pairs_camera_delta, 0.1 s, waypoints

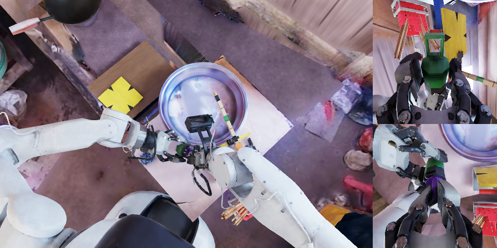R 20 92 900, -41 -5 91, 91 -15 40, 8. L -5 86 963, 85 31 42, 31 -95 7, 44. Camera 1176, 0 -23 -97

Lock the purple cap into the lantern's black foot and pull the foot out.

R: position x=+1 y=+0 z=-4 rotation rx=+0.0 ry=-0.6 rz=+0.2 grip=-8 | L: position x=+0 y=+0 z=+0 rotation rx=+0.2 ry=-0.2 rz=+0.4 grip=-44
